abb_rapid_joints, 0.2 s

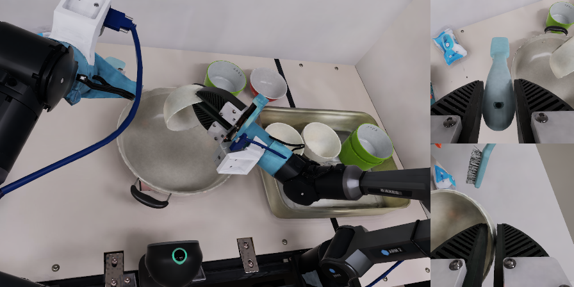R joints 41 80 -21 0 -55 -77, 292 -20 227, 74 67 0, 15 -17 97, 9. L joints -25 60 -70 2 61 -2, 273 174 300, 64 -26 -73, -37 -93 0, 30. Camera -107 193 734, 48 -35 -80, -18 -94 30
T_ROB_R: MoveAbsJ [41.4,79.9,-20.7,0.1,-54.9,-77.4], vmax, fine, tool0;
T_ROB_R: g_MoveTo 8.9;
T_ROB_L: MoveAbsJ [-25.3,60.2,-69.6,2.2,60.9,-1.9], vmax, fine, tool0;
T_ROB_L: g_MoveTo 30.4;

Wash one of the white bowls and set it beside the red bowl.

T_ROB_R: MoveAbsJ [37.4,80.5,-26.4,0.0,-46.2,-71.2], vmax, fine, tool0;
T_ROB_R: g_MoveTo 0.0;
T_ROB_L: g_MoveTo 0.0;
